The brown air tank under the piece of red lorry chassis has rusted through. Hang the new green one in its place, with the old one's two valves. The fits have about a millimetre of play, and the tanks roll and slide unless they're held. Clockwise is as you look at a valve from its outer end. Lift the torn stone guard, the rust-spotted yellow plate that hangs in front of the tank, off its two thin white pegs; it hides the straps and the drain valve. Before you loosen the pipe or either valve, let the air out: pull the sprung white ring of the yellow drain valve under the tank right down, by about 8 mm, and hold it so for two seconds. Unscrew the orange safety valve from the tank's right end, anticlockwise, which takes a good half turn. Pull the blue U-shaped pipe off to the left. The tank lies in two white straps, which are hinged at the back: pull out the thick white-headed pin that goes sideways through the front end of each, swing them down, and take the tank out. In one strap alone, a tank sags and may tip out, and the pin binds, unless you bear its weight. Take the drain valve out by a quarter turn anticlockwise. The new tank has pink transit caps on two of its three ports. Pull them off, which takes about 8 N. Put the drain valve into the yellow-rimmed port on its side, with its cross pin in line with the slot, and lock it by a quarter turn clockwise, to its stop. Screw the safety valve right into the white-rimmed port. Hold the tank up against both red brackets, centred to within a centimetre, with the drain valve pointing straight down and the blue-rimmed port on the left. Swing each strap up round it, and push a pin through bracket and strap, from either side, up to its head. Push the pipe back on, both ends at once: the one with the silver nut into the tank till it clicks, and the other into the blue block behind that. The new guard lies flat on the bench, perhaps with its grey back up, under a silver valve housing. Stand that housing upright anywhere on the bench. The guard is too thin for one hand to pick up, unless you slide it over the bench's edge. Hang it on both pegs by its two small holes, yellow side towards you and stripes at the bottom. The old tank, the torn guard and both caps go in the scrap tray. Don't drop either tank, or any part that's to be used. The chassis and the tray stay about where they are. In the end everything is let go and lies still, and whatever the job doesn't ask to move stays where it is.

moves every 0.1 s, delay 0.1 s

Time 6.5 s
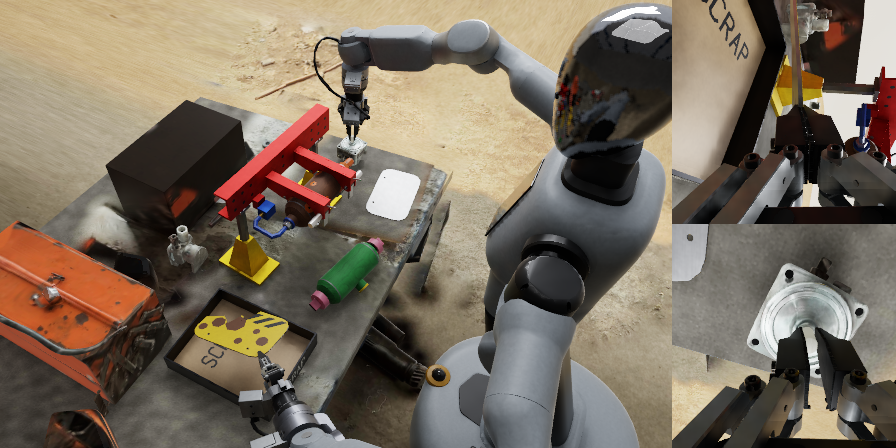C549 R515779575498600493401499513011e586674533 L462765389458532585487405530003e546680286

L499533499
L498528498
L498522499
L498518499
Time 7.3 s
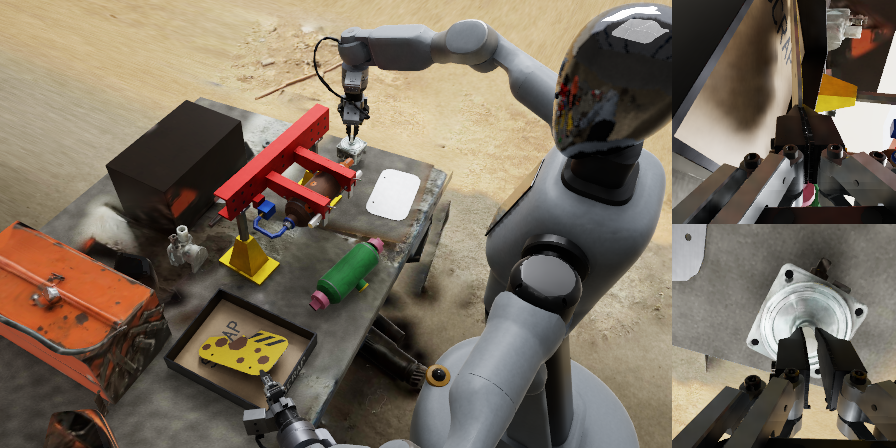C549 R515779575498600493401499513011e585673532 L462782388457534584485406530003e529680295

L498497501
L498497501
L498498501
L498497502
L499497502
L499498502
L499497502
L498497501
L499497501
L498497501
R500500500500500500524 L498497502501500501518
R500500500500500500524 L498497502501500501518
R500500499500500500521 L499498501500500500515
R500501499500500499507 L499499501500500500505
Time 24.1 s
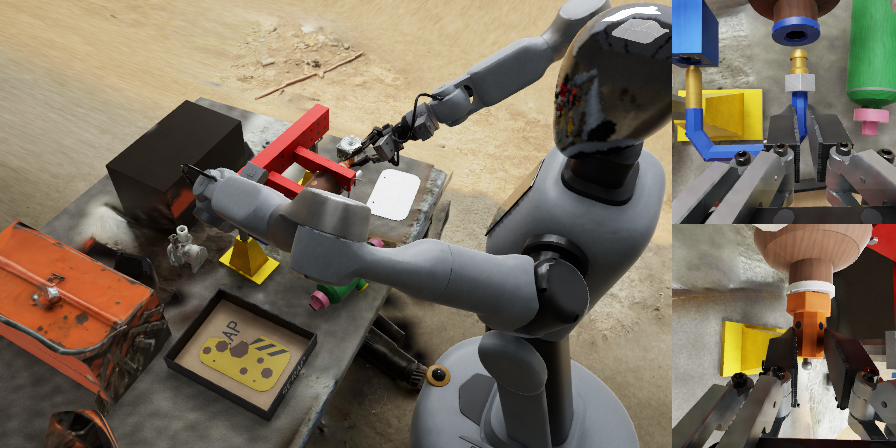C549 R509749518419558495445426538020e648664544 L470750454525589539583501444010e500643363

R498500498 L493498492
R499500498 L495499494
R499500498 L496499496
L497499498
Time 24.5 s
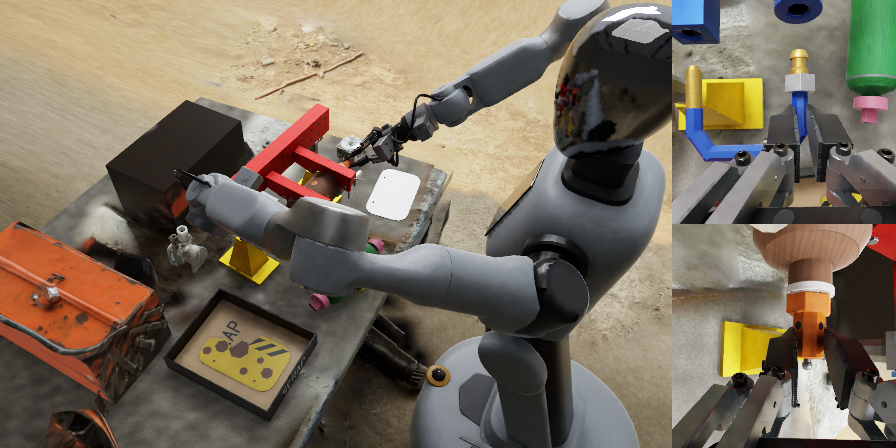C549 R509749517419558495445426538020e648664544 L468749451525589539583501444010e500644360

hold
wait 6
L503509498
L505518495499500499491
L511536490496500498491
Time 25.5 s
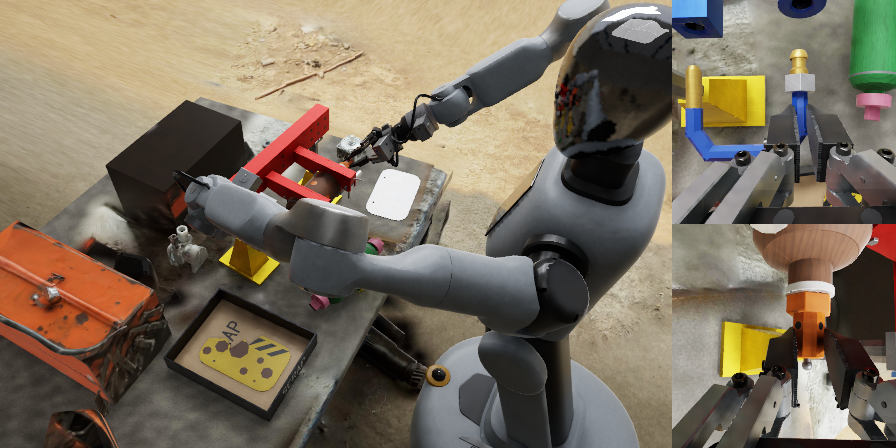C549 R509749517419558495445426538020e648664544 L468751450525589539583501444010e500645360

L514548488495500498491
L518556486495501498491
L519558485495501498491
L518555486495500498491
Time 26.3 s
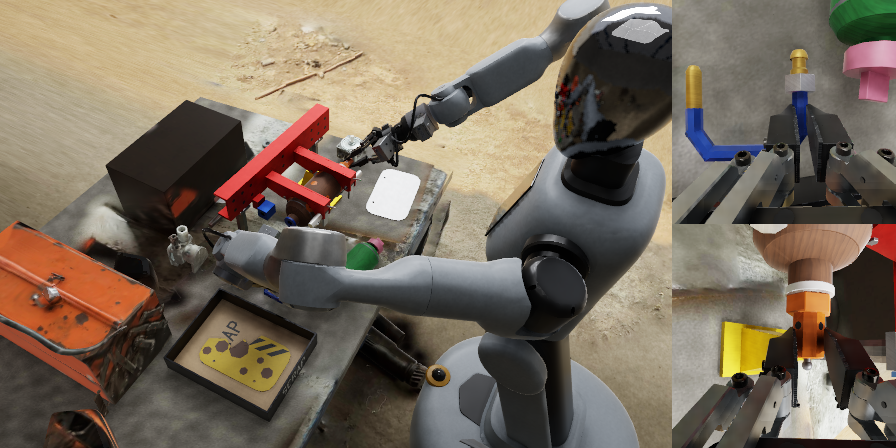C549 R509749517419558495445426538020e648664544 L478789440529592528583491445010e494661364

L501520502
L501515502
L500511502
L500505502500500500514
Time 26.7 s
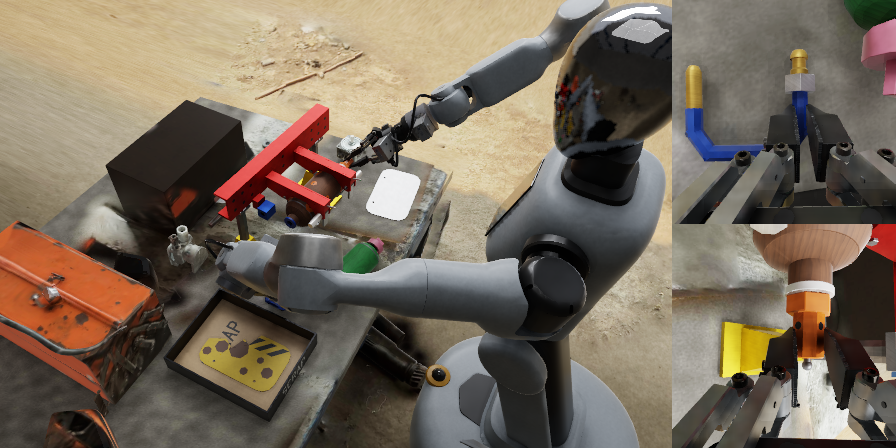C549 R509749517419558495445426538020e648664544 L478796440529592528583491445010e494666366

L500502502500500500511
L501500502500500500509
L501500502
L502500502
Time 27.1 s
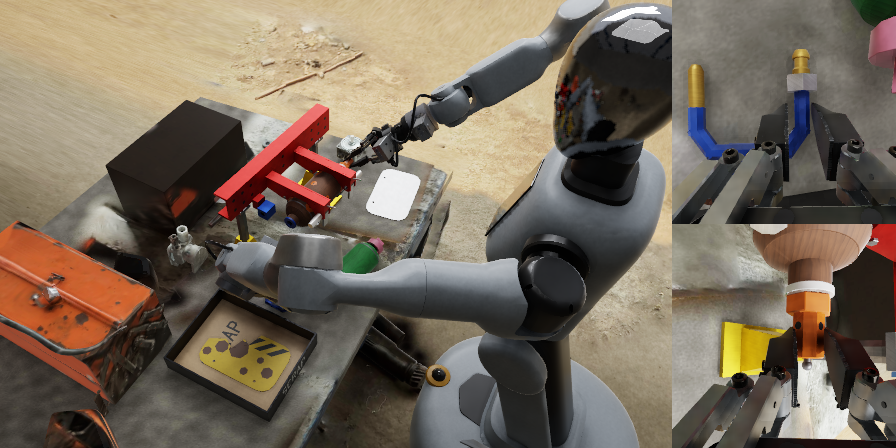C549 R509749517419558495445426538020e648664544 L478797440529592528583491445019e494666366

L502500502
L502500502
L501490502
L501480502
L502465503
L504456503502500500500
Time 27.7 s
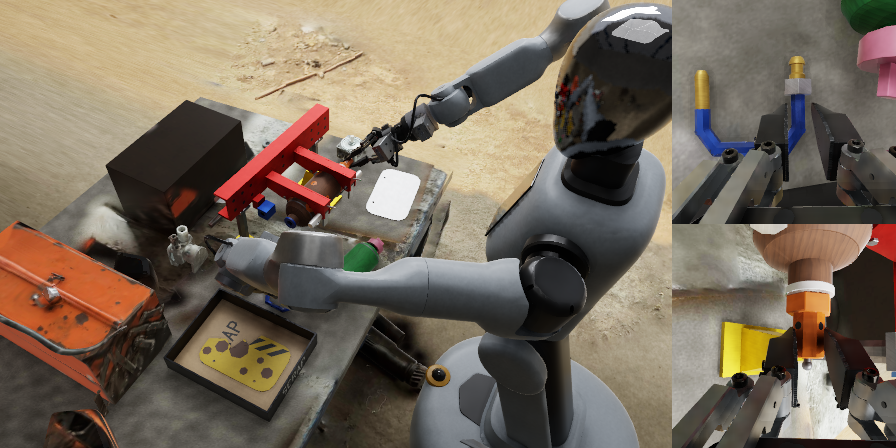C549 R509749517419558495445426538020e648664544 L478792440529592527583490445019e494663364

L510446506505500500507e508473472
L514441507507500499507e510474466
L518439510507501499507
L517439511507501499500
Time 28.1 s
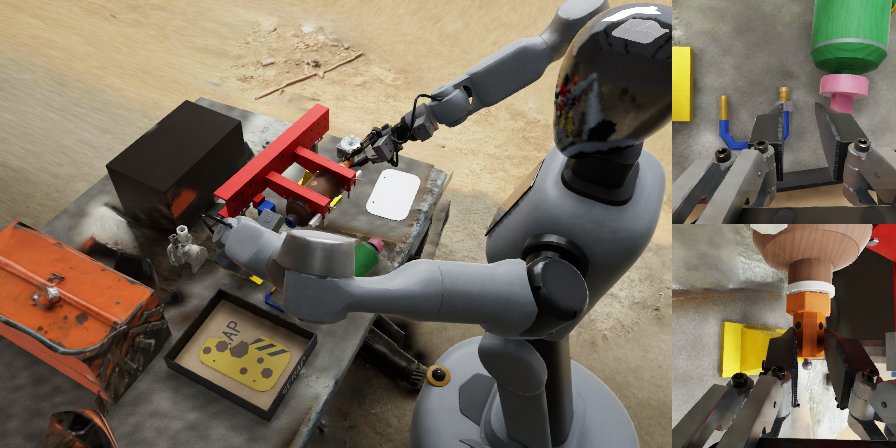C549 R509749517419558495445426538020e648664544 L481770441529590533583494445025e498652354

L516440516508501499500
L513442520508500499500
L511446525507500499500e507490488
L509450527506500499500e505494493
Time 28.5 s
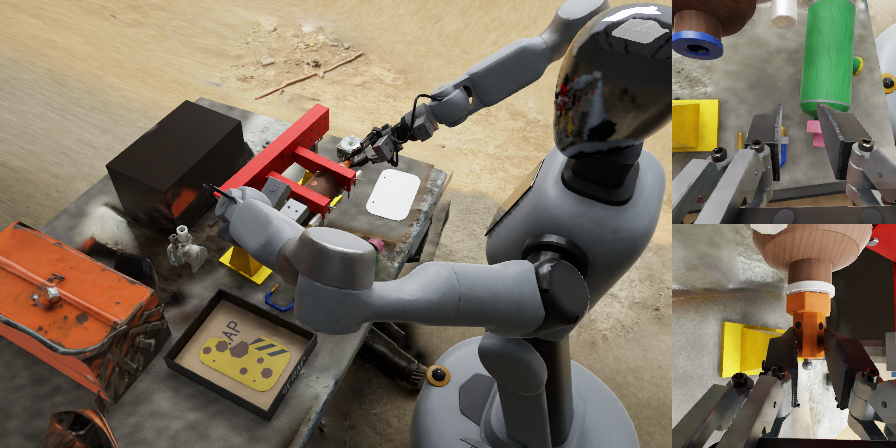C549 R509749517419558495445426538020e648664544 L486747448530585542583498445027e502644346

L506464522505500500500
L504475515504500500500
L502488506
L501495502
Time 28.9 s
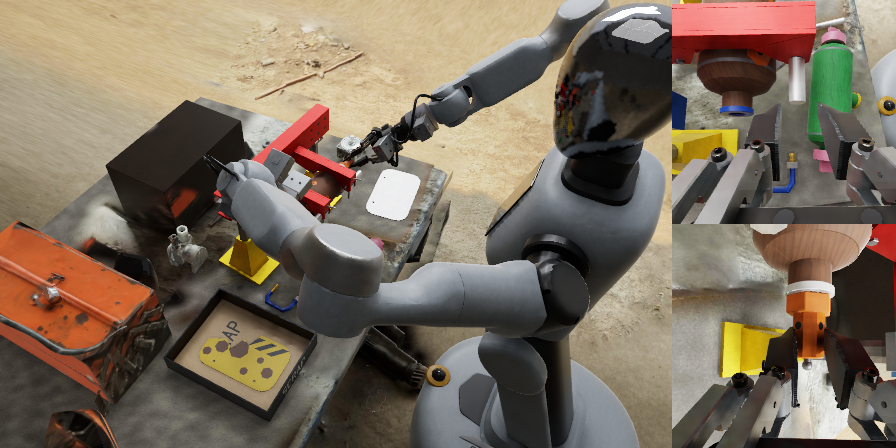C549 R509749517419558495445426538020e648664544 L488734455531582548583501445027e503642345

L501499501
hold
R500503499 L503505504
R500505499 L505510508
R500504499 L509516510
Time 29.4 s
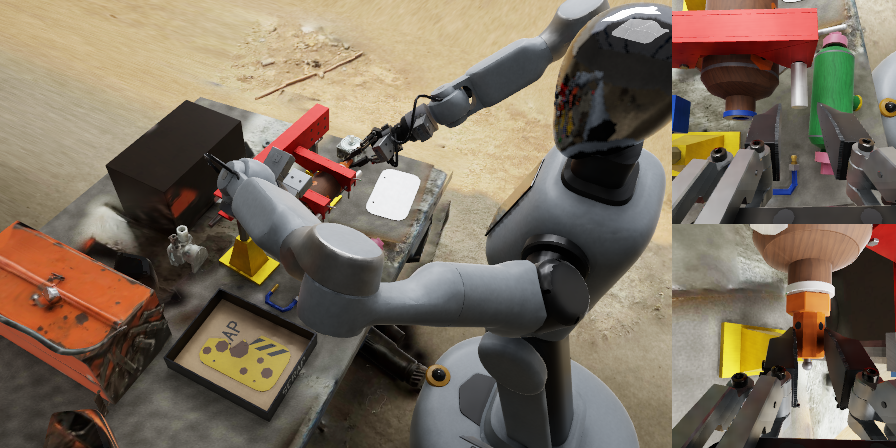C549 R508749517418558495445426538020e647664544 L488734456530582548583501445027e503642345

R501503499 L510518511
R501503499 L509516510
R501503499 L508514509
R501503499 L505507506500501500473
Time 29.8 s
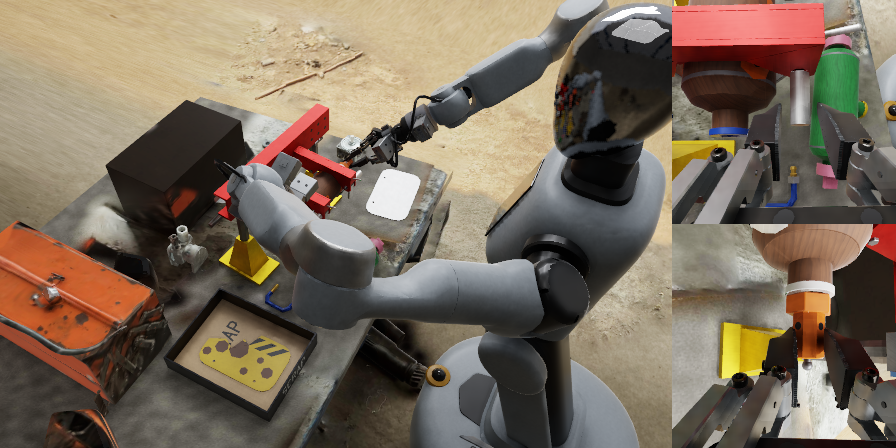C549 R508750517418557495446425539020e647664544 L491741460530582548583501445027e502644349

R501503499 L503502503500501500473
R501503499 L501499501500500500482
R501503499 L501499501500500500488
R501503499 L501499501500500500488
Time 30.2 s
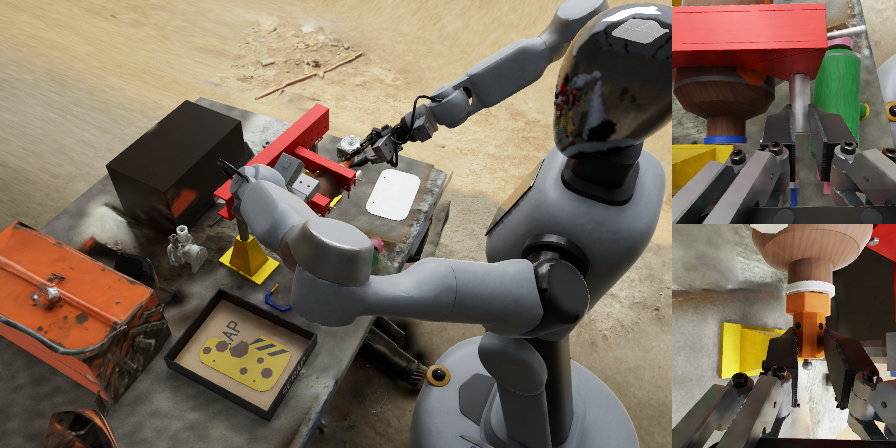C549 R508750517418557495446425539020e647664544 L492742461531583547583501444013e501645350

R501503499 L501499501500500500488
R501503499 L498499497
R501503499 L495499493
R501503499 L492499489
R501503499 L491500487
R501503499 L490500487
R501503499 L490499487
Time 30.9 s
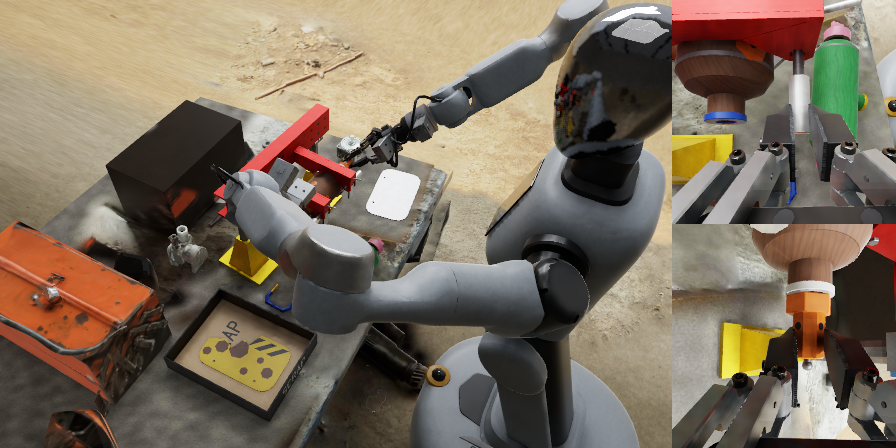C549 R508750517418557495446425539020e647664544 L489742457531582547583501444013e502645347

R501503499 L491499488
R501503499 L492499489
R501503499 L495500494
R501503499 L498500498e499504496
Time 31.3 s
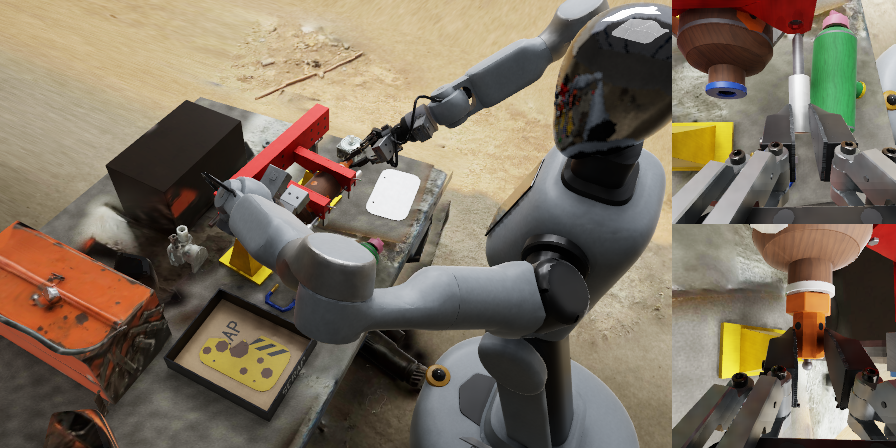C549 R508750517418557495446425539020e647664544 L486742452531582547583501444013e502646344

R501503499 Le499504497
R501503499
R501503499
R501503499
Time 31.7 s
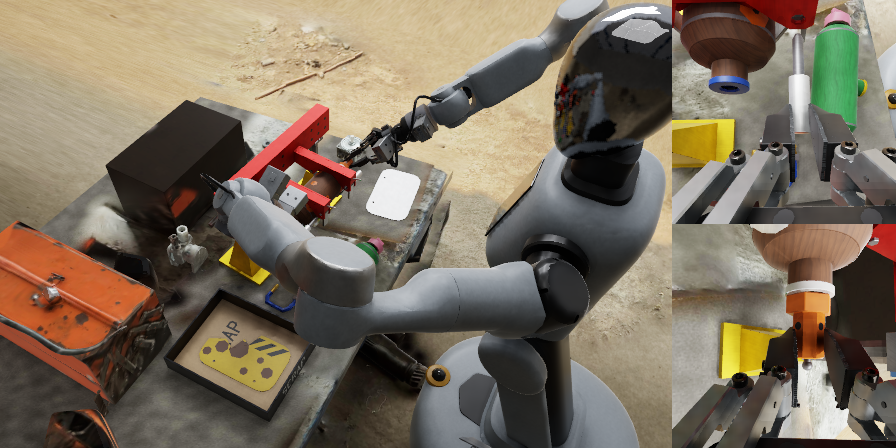C549 R508750517418557495446425539020e647664544 L486742452531583548583501445013e502647343

R501503499
R501503499
R501503499
R501503499
R501503499
R501503499
R501503499
R501503499 L500509497
R501503499 L500517494
R501503499 L502534489
R501503499 L503546485
R501503499 L502556486
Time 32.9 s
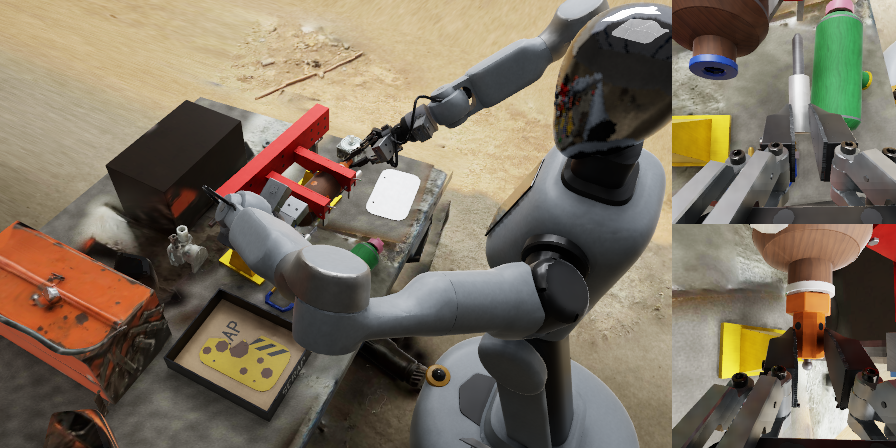C549 R508750517418557495446425539020e647664544 L486751449530582548583502444013e501650343

R501503499 L498558491
R501503499 L489556505
R501503499 L482554516e486536531
R501503499 L478548522e488537534
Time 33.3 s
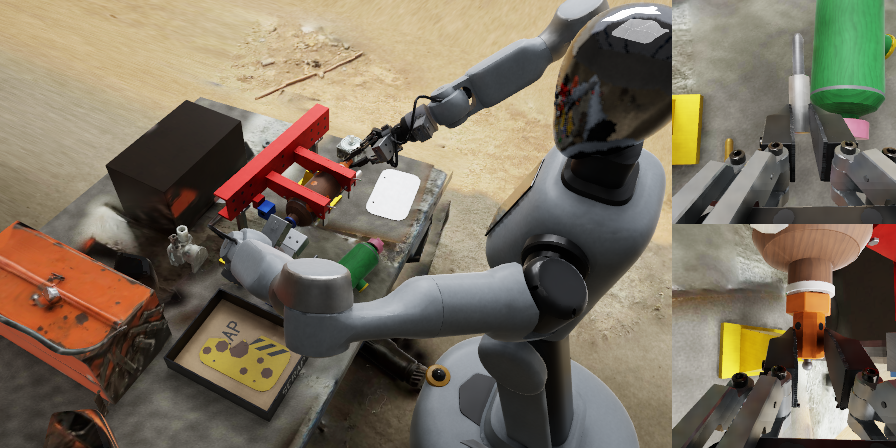C549 R508750517418557495446425539020e647664544 L484776450532582547583500444013e496663350

R501503499 L476544523
R501503499 L481534517
R501503499 L487526510
R501503499 L492520504
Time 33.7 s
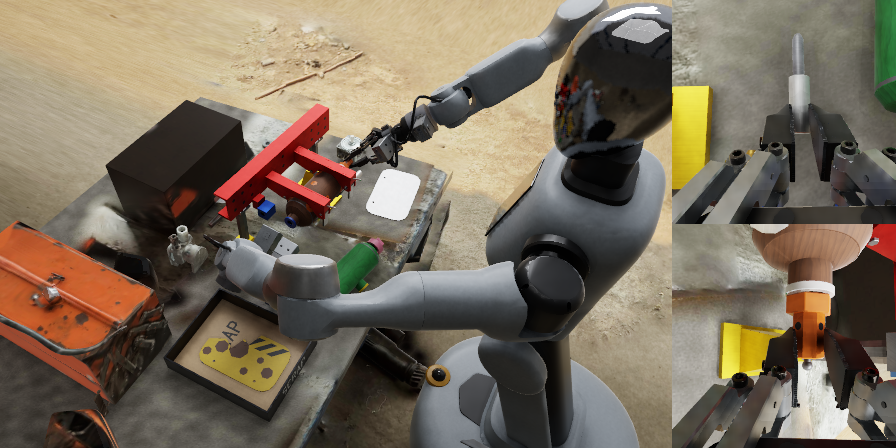C549 R508750517418557495446425539020e647664544 L479790456531583547583501444013e493674361

R501503499 L496519503
R501503499 L497514501
R501503499 L498510501
R501503499 L498504501500500501514
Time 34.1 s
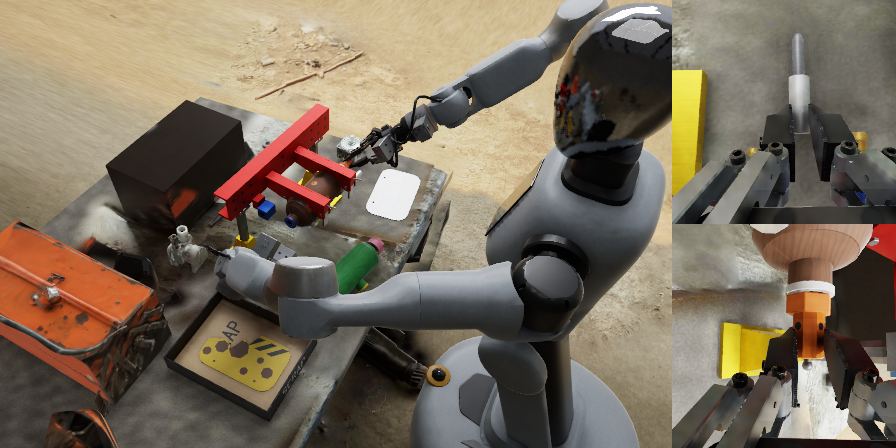C549 R508750517418557495446425539020e647664544 L477797456531582547583501444013e493678364

R501503499 L499501501500500501513
R501503499 L499501501500500501511
R501503499
R501503499
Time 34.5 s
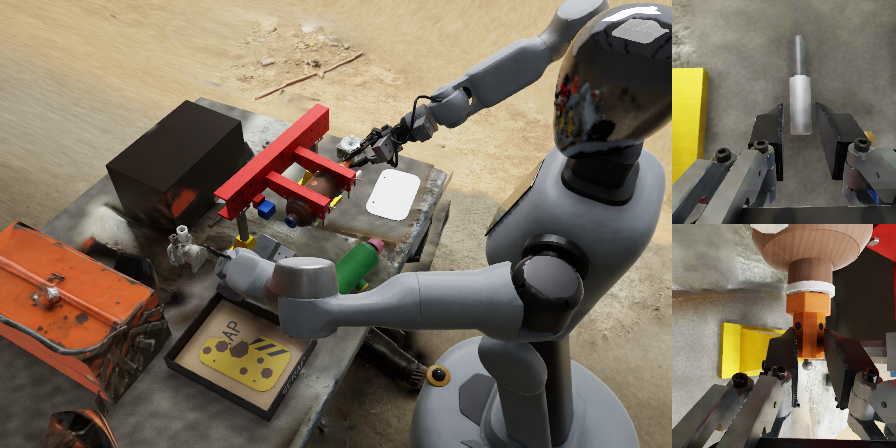C549 R508750517418557495446425539020e647664544 L477797457530583547583501444024e493679364

R501503499
R501503499
R501503499 L500492500
R501503499 L500483500
R501503499 L501469499
R501503499 L504461497501500499500
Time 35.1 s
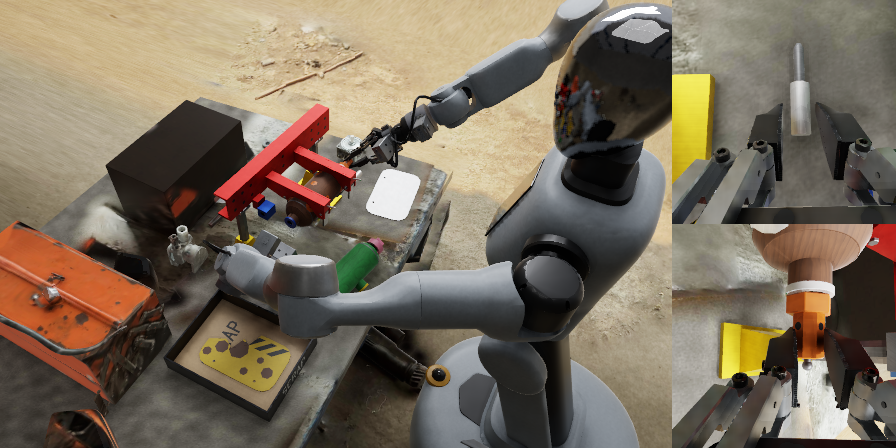C549 R508750517418557495446425539020e647664544 L477793456530583547583502444025e493676362

R501503499 L514454493505500497496
R501503499 L522451489507500495500
R501503499 L528450486507500494494
R501503499 L530449488508501494495
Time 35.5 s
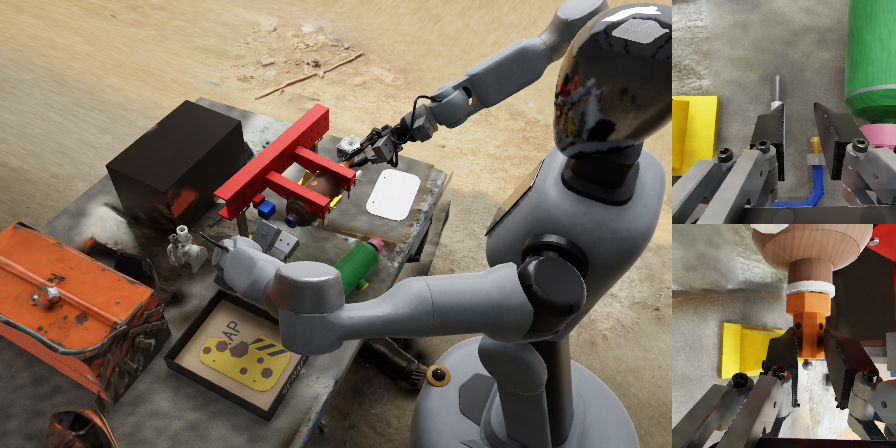C549 R508750517418557495446425539020e647664544 L483773452534578553584501445021e496666348

R501503499 L527448498509501494500e512492462
R501503499 L524447509509501494500e510496472
R501503499 L518452523509501495500
R501503499 L512459530508501495500
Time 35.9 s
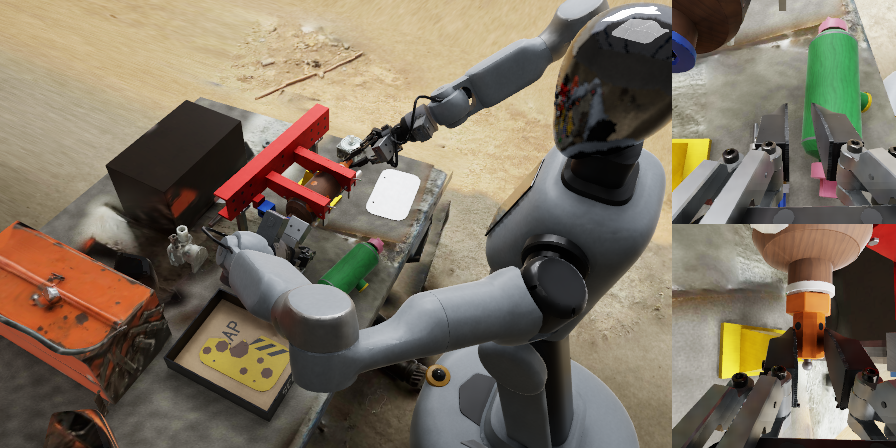C549 R508750517418557495446425539020e647664544 L491755453539569561584501445018e499663337

R501503499 L507472524506500496500
R501503499 L502481517504500498500
R501503499 L500492507
R501503499 L500496504
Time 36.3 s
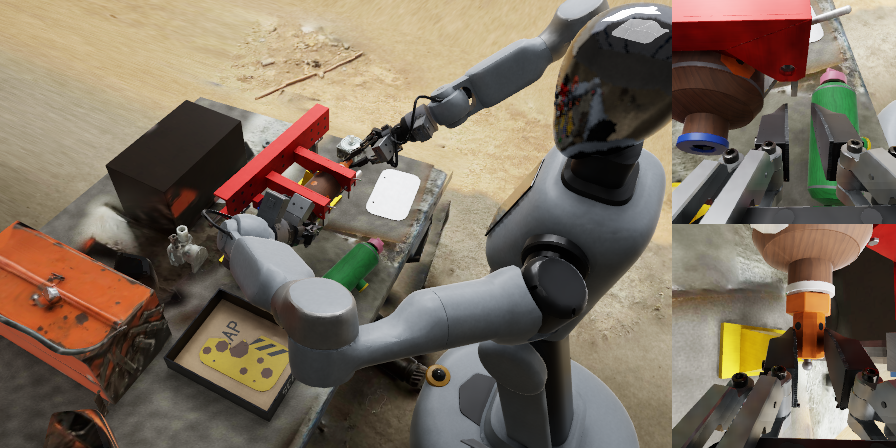C549 R508750517418557495446425539020e647664544 L494745461543563565583501445018e499662339

R501503499
R501503499
R501503499
R501503499
R501503499
R501503499
R501503499
R501503499
R501503499
R501503499
R501503499
R501503499 L503504503
R501503499 L505508507
R501503499 L508512511501500501500
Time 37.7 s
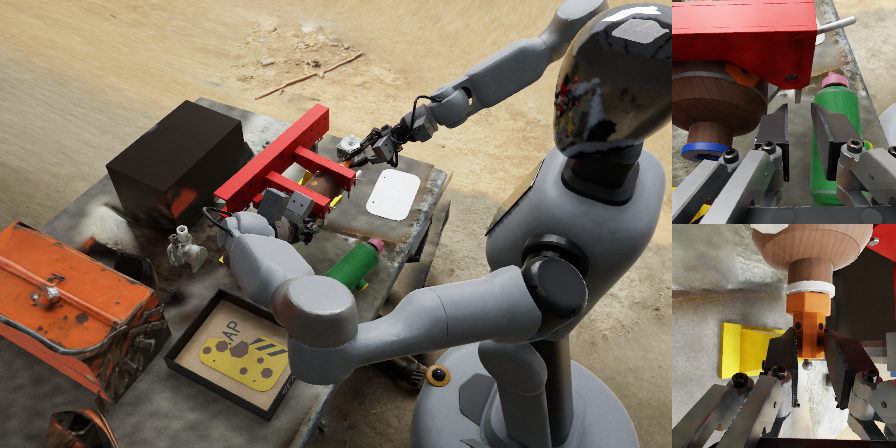C549 R508750517418557495446425539020e647664544 L494745462543562566583501445018e498663340

R501503499 L510514513
R501503499 L511513511
R501503499 L509511510
R501503499 L504505505500500501482
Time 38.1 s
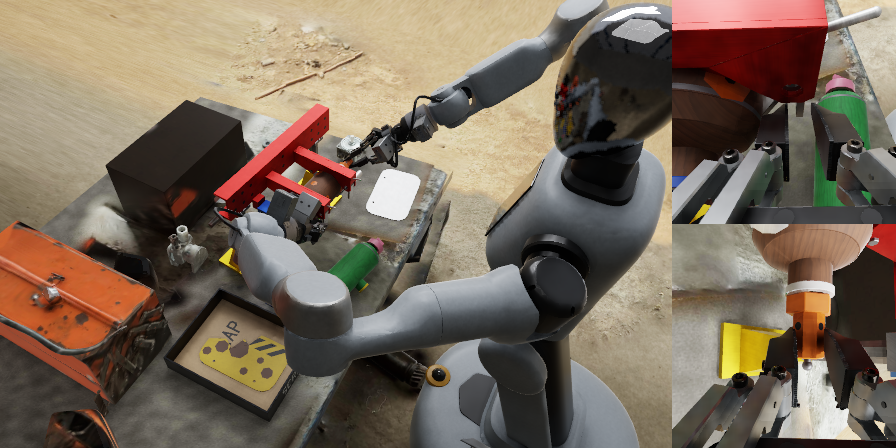C549 R508750517418557495446425539020e647664544 L498750467542562566583502445018e497664343

R501503499 L501502501500500501482
R501503499 L500500500500500500490
R501503499
R501503499
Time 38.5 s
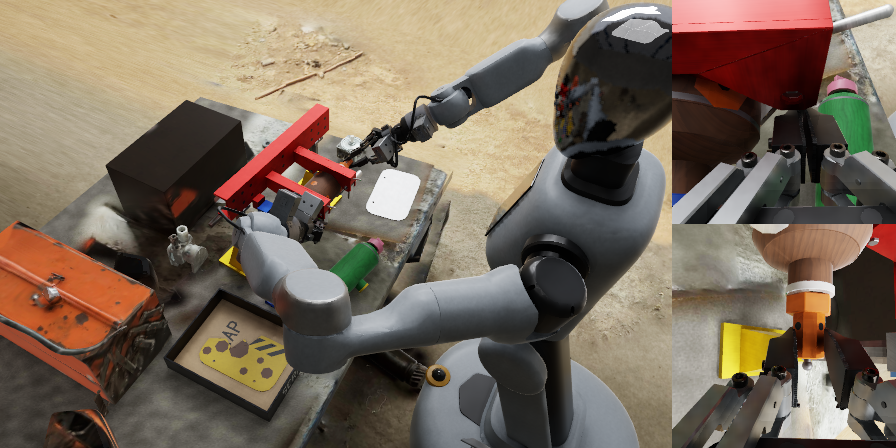C549 R508750517418557495446425539020e647664544 L498751468542562566583502445005e497665344

R501503499
R501503499 L498505501504500505496
R501503499 L495510502507500510496
R501503499 L493514504510500514496
R501503499 L492517505511500516496
R501503499 L490517506512499517496
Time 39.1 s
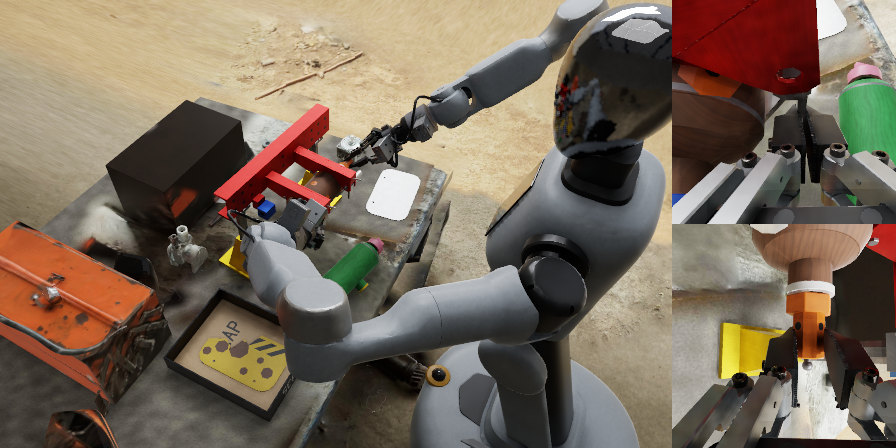C549 R508750517418557495446425538020e647664544 L497757469532561572581522445005e497667342

R501503499 L489516507512499517496
R501503499 L488514507512500517496
R501503499 L488513508512500516496
R501503499 L486512508512499516496
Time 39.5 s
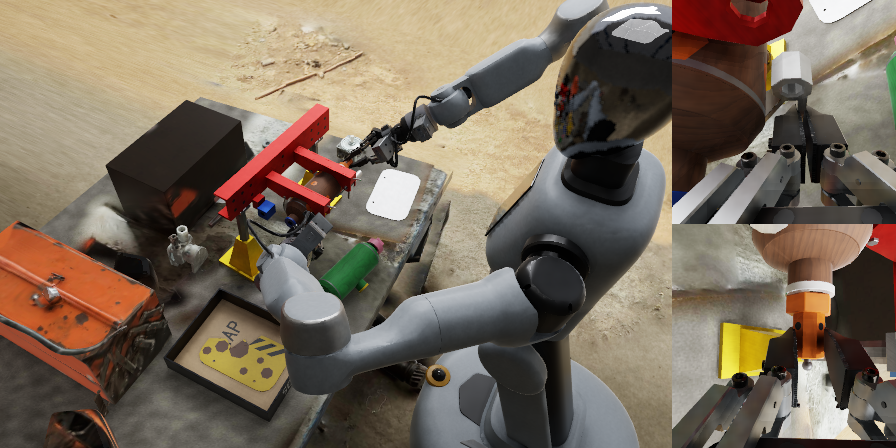C549 R508750517418557495446425538020e647664544 L492763472518554582572550452005e497672340

R501503499 L485511509512499517496e499522500
R501503499 L484510510512500517496e499522503
R501503499 L484509510512500517496
R501503499 L482507510512500517496
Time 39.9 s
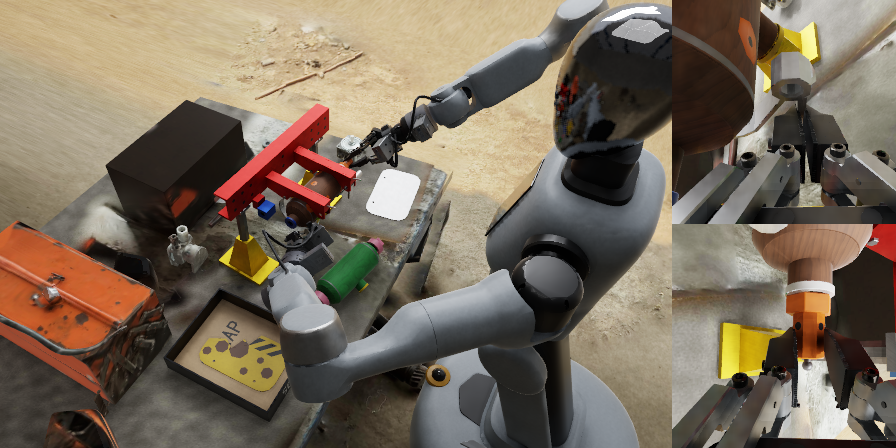C549 R508750517418557495446425538020e647664544 L486768476505542591556574462005e496680341

R501503499 L482506511512499517496
R501503499 L481504511512499517496e496514521
R501503499 L481503511512500517496e496512526
R501503499 L483502509510500514496
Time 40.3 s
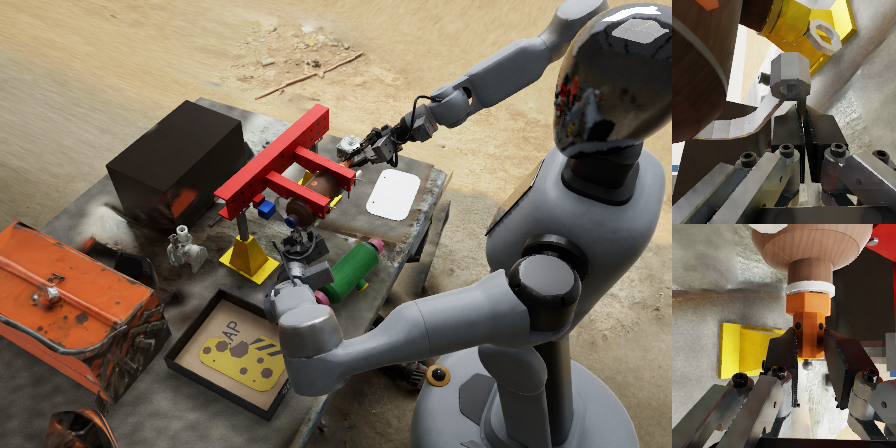C549 R508750517418557495446425538020e647664544 L479771481496526596535591477005e495687347

R501503499 L486501508508500512496
R501503499 L491500504505500506514
R501503499 L496500501502500502514e498497508
R501503499 L499500499500500500511e498494506
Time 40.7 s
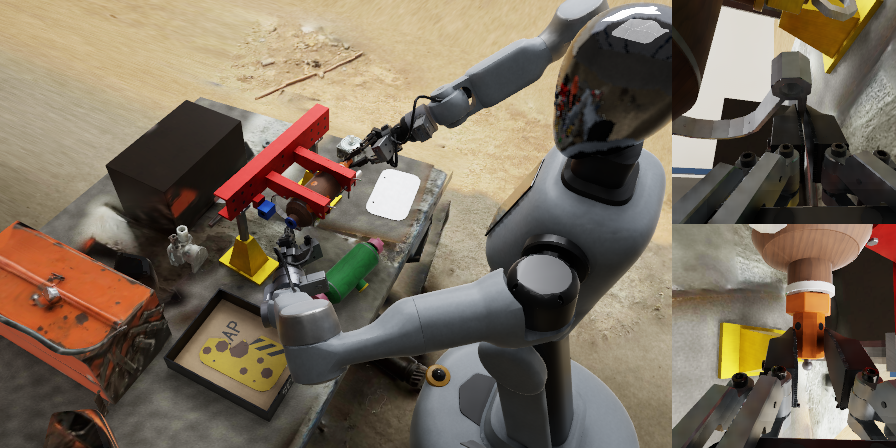C549 R508750517418557495446425538020e647664544 L475771484494516599523596486010e495692353

R501503499
R501503499
R501503498
R501503498
R501503499 L501498490
R501503499 L501496480
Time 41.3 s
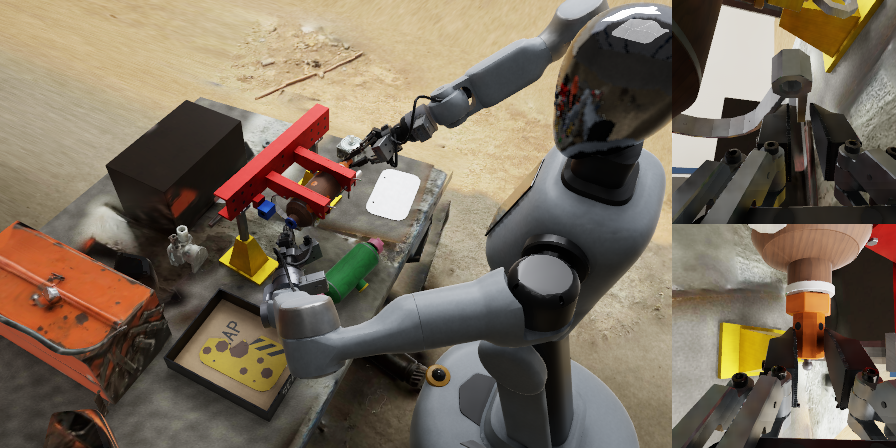C549 R508749517418557495446425538020e647664544 L475771483494516598523596485017e495690353

R502503499 L509497466499499500513
R502503498 L520497458498499500513e504478472
R501503498 L536498456496500499540e507475468
R501503499 L547498458495500499540
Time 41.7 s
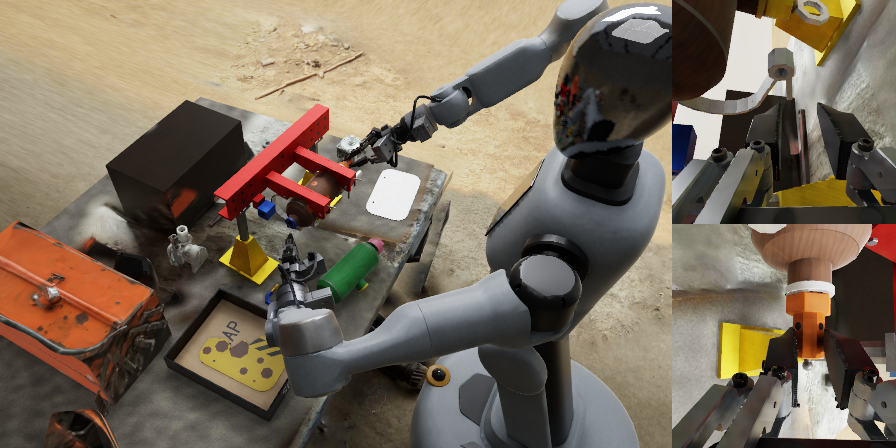C549 R508749517418557495446425538020e647664544 L479770469492519598522596483032e496684343

R502503499 L557489474496497500540
R502503499 L564482489496496500532
R502503499 L569471505498495500521
R502503499 L566470509498492501510
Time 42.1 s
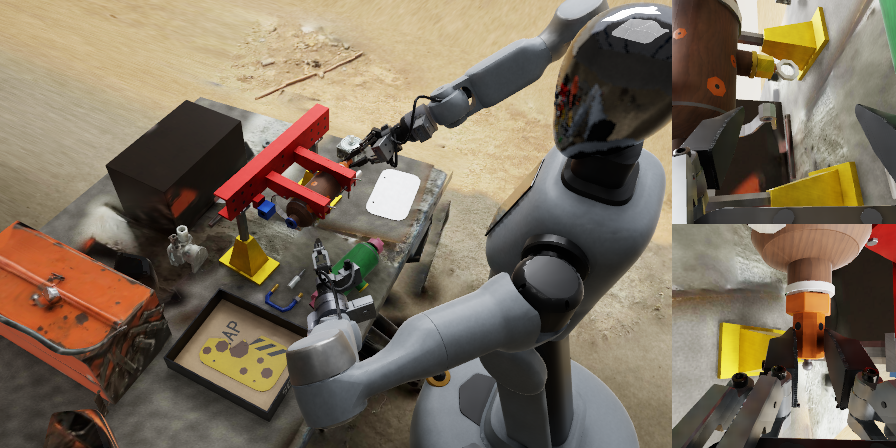C549 R508749517418557495446425538020e647664544 L498766459485526596521595478081e500679332

R502503498 L547465523500487502500
R502503499 L527461535501483503500
R501503499 L502462542502483505500
R501503499 L488467543502485504500
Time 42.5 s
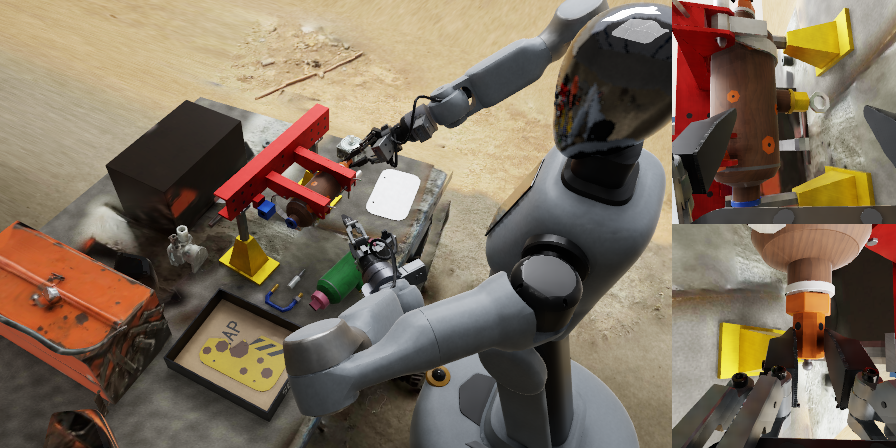C549 R508749517418557495446425538020e647664544 L511754468463526589522596481087e497680341

R502503499 L481474534500489506500e495440608
R502503498 L481479526499490507500e505454581
R502503498 L490486515500496505500e505479539
R502503499 L497496505
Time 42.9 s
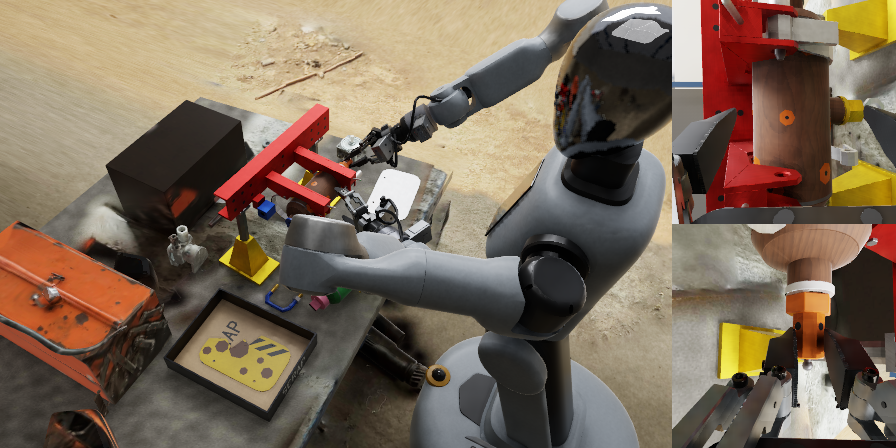C549 R508749517418557495446425538020e647664544 L505745480449524582520597485087e494665374

R502503499
R502503499
R502503499
R502503499
R502503499
R502503499
R502503499
R502503499
R502503499
R501503499
R501503499
R501503499 L496502506
R501503499 L492504513
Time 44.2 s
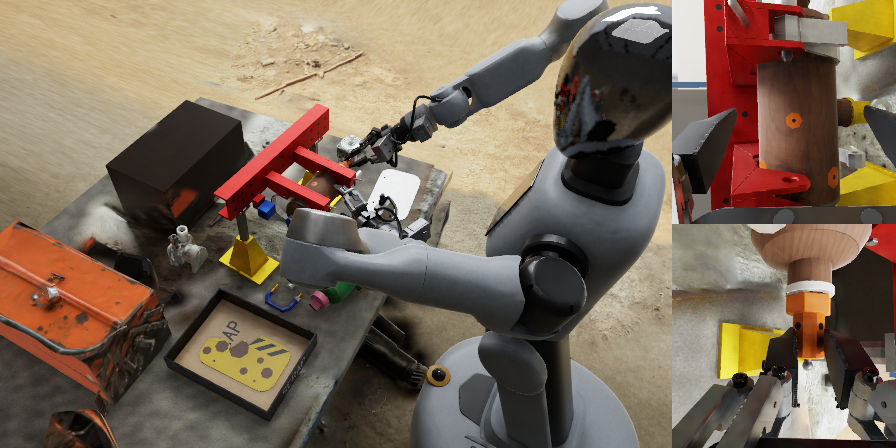C549 R508749517418557495446425538020e647664544 L505745481448523582519597485087e495664377

R502503499 L489505519e506492525
R502503499 L487505522501499500500e507490529
R501503499 L485504522
R501503499 L484505521
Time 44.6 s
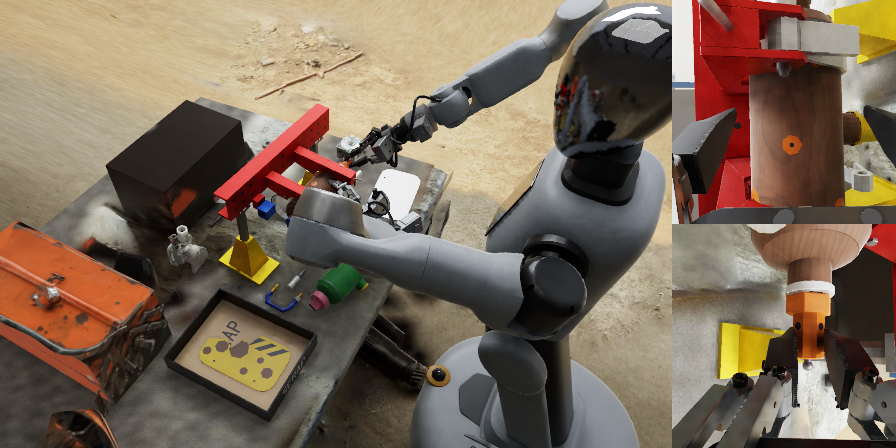C549 R508749517418557495446425538020e647664544 L501747488448523582520597485087e496662384

R502503499 L487505519501500499500
R502503499 L490504518e505499515
R501503499 L494502510501499500460e504498512
R501503499 L498500504500499501460
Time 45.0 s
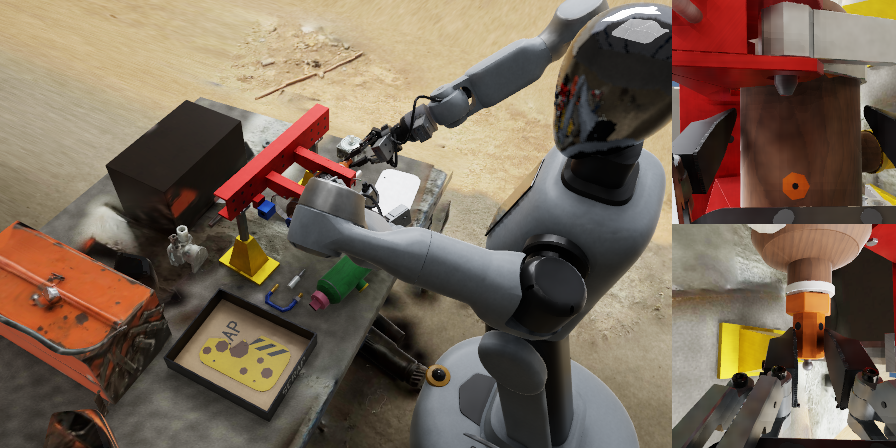C549 R508749517418557495446425538020e647664544 L496749495448523582521597486082e498662389

R501503499 L500501500500500500460
R502503499 L500500500500500500460
R502503499 L499500500500500500460
R501503499 L500500500500500500460
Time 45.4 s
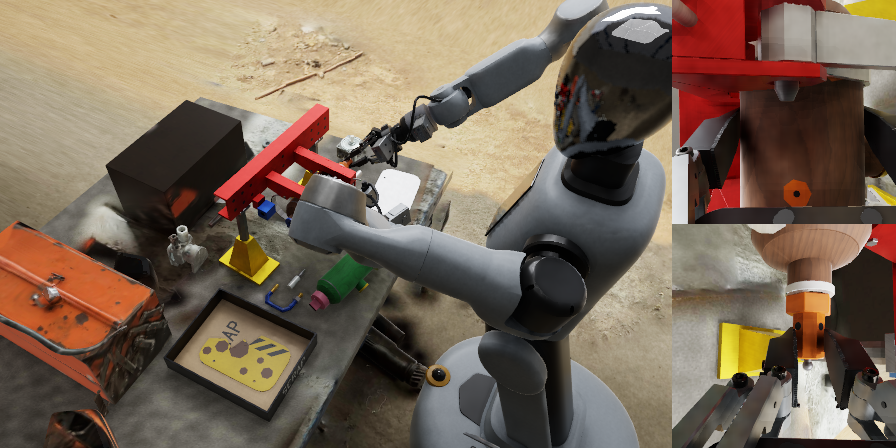C549 R508749517418557495446425538020e647664544 L496749496448523582521597486076e498662391

R501500499 L500498500
R502498499 L500495500
R501498499500500500519 L500495500
R501499499500500500519 L499496500
R501499500500500500517 L499497500
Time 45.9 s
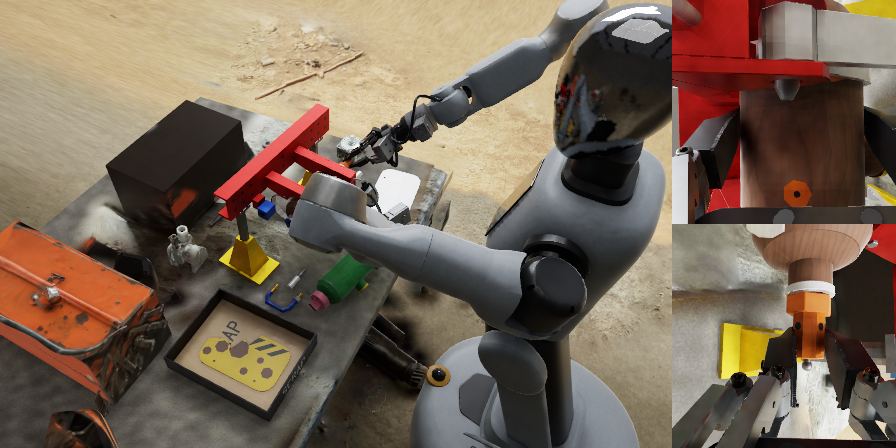C549 R509750517419558495445426538032e647664544 L496749495448524582521597486076e498661390

R499497502500500500506 L500496501
R498497502 L500496501
R498496502 L500496501
R498496502 L500496501
